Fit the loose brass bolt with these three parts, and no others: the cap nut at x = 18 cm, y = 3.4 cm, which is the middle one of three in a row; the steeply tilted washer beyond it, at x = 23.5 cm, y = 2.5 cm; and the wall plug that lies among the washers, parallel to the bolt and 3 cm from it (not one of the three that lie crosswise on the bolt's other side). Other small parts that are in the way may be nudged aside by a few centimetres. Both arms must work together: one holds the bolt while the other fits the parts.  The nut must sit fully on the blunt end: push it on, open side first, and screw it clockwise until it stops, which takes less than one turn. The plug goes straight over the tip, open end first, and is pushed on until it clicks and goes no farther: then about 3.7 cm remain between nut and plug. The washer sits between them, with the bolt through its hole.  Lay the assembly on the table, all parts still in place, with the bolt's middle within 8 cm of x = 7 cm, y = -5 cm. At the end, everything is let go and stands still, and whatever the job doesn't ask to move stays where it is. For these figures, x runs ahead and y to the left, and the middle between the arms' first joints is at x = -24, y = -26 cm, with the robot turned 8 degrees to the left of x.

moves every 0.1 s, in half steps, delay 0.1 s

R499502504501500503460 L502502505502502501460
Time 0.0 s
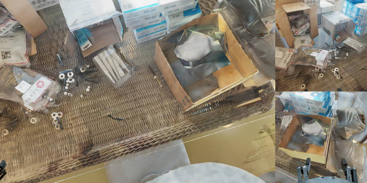C577 R606647296450559563579503561070e637649188 L397675240509560580599500488069e437640124

R500506506501500503460 L504504508502502501460
R497512514504502508462e495494490 L506508519504504499460e492544510
R497516522504504514481e494498487 L512510527508508501472e489558515
R494530530504504518492 L517508542515510499483
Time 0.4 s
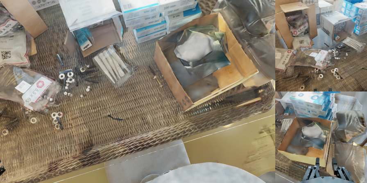C577 R605648299448556565580505560026e636650188 L398677242511558580599501486021e436644125

R489532539507504523500 L520514547518512498493
R478534547509506530500 L522522552520514496500
R469536555509508535500 L526526555522514497500
R457536559507506536500e491544520 L528526554525514496500
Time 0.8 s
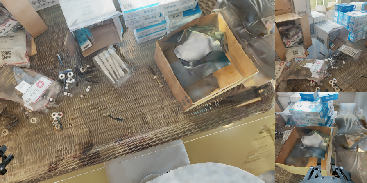C577 R602655308442542569580517557021e635657190 L402680252519547586597502477010e433651129

R450532561507506536500e494538525 L527526551525514494500
R441532560503504535500 L524528548523514495500
R433528560502504537500 L524526546522514497500
R422524560500504538500 L524526542522516499500
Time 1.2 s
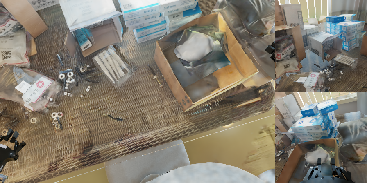C577 R594661319437526573577533555021e633665194 L407685261528532590595503469010e428656133

R415522558498502537500 L523526539522518499500
R404518552495500534500 L520526534520520503500
R397516549493498533500 L521528532518522508500
R384512543491496533500 L520526528515524511500
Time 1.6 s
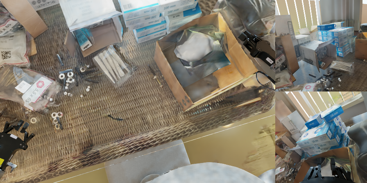C577 R577666331435510575568553551021e632673203 L411690269540518590590509458010e422662141

R379512539488496530500 L519526525512528515500
R368508529485492526500 L516526520509532522500
R361506523483490526500 L515526518509534529500
R355504510482488521500 L514524515507538534500
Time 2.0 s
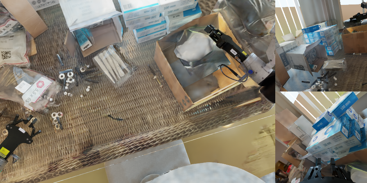C577 R550671339431503572551573545021e627682219 L416696273557516580576526440010e413664153

R348504501481486519500 L513524513504542539500
R344502487478484514500 L510522508501544547500
R341504476477482511500 L511522506502546551500e446446564
R340506454477480505500e407546549 L510522501500550555500e450442565
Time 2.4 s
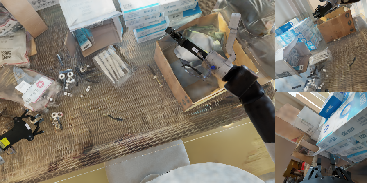C577 R520674338424507565539585536021e615691232 L420702274572535560543546422010e404661165

R340512441477478500500e402540540 L506526496499552559500
R344516424478476497500 L506520494500554561500
R352524414477474492500 L508516494500554561500e483486549
R368536398478474484500 L509514492500554561500e487486544
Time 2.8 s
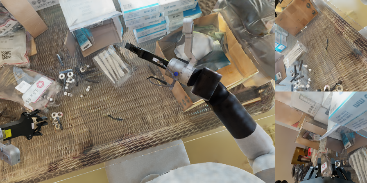C577 R489679325416520550537589526021e597698241 L421709272567567531489551414010e397655176

R379544389480474478500 L507516485500556563500
R402556378482472473500 L510514484500558561500
R418566375484472467500e430510500 L507518479500558563500
R445568388490476467500e444508496 L503514478500550557500
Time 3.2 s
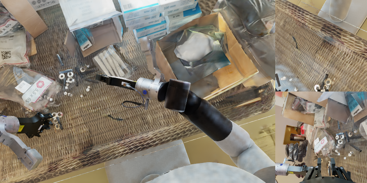C577 R469689305414539533547586520021e585700245 L423714268542590510442535426010e395651184

R465562399491480470500 L503512478500544549500
R487558426495486471500 L500508481500534536500
R493546441498488476500 L503506486499526527500
R500532464499492485500e503492522 L499504491500516519500
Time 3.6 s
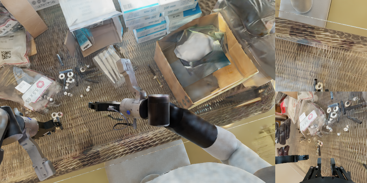C577 R461705284424562517564573523021e577701245 L423718263508600500413507451010e393643189

R500518477499494491500e512490527 L501500496501510511500
R506512496502498494500 L500500500500504506500
R503504499
hold
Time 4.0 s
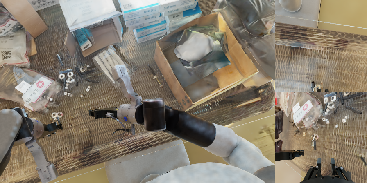C577 R461708279427567514568569525021e577700247 L423719262500600500410500457010e392640191

hold
hold
L503518499
L503536497
L504552493
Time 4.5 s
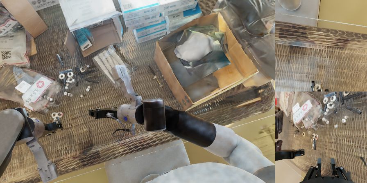C577 R461708279427567514568569525021e577700247 L423719263499600501410500457010e392640192

L504556493
L504548493
L502536494
L501522498e499494508
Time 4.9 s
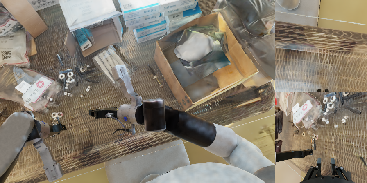C577 R461708279427567514568569525021e578700247 L424729262499600500410500457010e393643193

L499514502e499490510
L491504514
L490502518
L493502515
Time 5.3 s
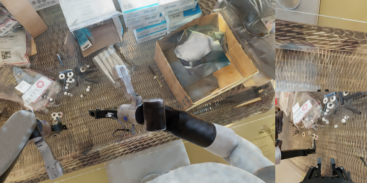C577 R461708279427567514568569525021e578700247 L423732263500600500410499457010e393643195

L494500513
L495500509
L497500503
hold
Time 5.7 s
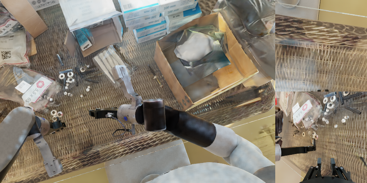C577 R461708279427567514568569525021e578700247 L422733265500600500410499457009e393643196

hold
L500500500501502498495
L500502500501502498495
hold
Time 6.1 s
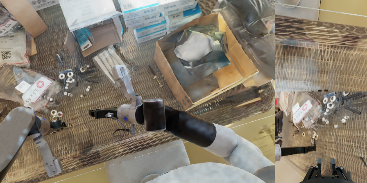C577 R461708279427567514568569525021e578700247 L422733265500600500410500457004e393643196

hold
hold
hold
L500484500e497482503
L500468500e496476501
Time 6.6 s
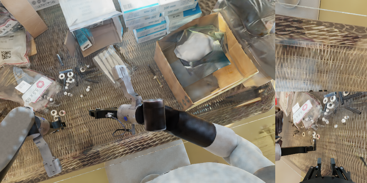C577 R461708279427567514568569525021e578700247 L422733265500600500410500457002e393643196

L508452507506504496500
L518450508510506491500
L544456513516516478500
L566464518524524466500
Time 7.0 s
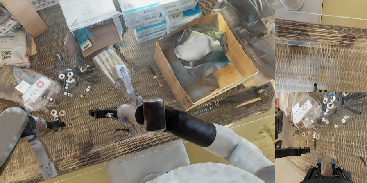C577 R461708279427567514568569525021e578700247 L426724266507600504408508461002e392639193

L582472519529528457500
L592478516531532452500
L595482513532534450500
L593482513531534452500
